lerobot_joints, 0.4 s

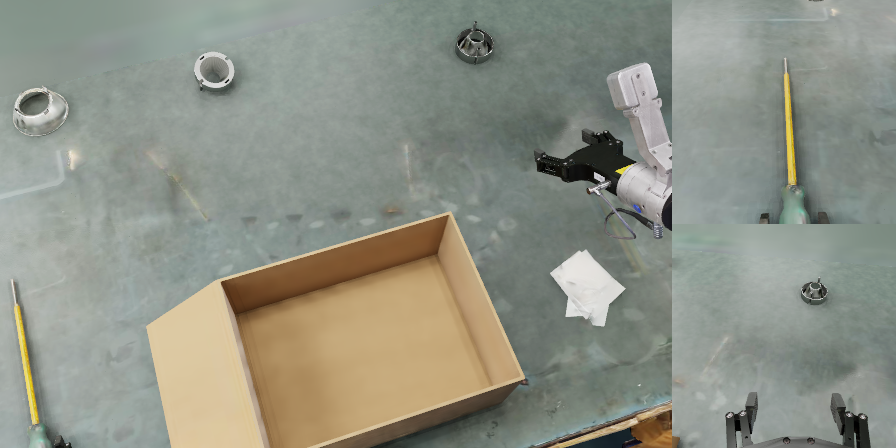R joints 27 54 -8 -101 60 60 -3, 570 -337 169, 79 20 -58, 24 -97 0, 69. L joints 48 34 -35 -133 -60 48 17, 315 422 22, 70 13 -70, 17 -98 0, 46. Camera 123 60 967, 44 -8 -90, -17 -99 0
{"right_j1.pos": 26.8, "right_j2.pos": 54.1, "right_j3.pos": -7.6, "right_j4.pos": -100.5, "right_j5.pos": 60.4, "right_j6.pos": 60.4, "right_j7.pos": -2.6, "right_grip.pos": 100, "left_j1.pos": 47.5, "left_j2.pos": 34.0, "left_j3.pos": -35.0, "left_j4.pos": -132.6, "left_j5.pos": -60.1, "left_j6.pos": 47.8, "left_j7.pos": 17.1, "left_grip.pos": 67}

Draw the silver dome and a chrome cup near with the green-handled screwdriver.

{"right_j1.pos": 26.8, "right_j2.pos": 54.1, "right_j3.pos": -7.6, "right_j4.pos": -100.5, "right_j5.pos": 60.4, "right_j6.pos": 60.4, "right_j7.pos": -2.6, "right_grip.pos": 100, "left_j1.pos": 48.1, "left_j2.pos": 34.8, "left_j3.pos": -33.6, "left_j4.pos": -131.5, "left_j5.pos": -59.9, "left_j6.pos": 45.9, "left_j7.pos": 17.2, "left_grip.pos": 66}
